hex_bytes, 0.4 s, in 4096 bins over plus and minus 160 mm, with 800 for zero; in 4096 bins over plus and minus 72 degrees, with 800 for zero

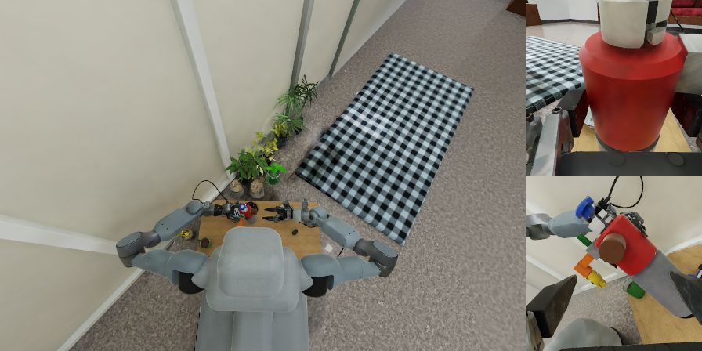R 25 1167 311, -99 14 6, 14 70 70, 92. L -64 1190 327, 99 11 -1, -1 -3 -100, 68. Camera 1557, 2 91 42, 100 -2 0

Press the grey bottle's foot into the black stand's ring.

7349637CC8CF7435C211D80284D8528057BB814BC8
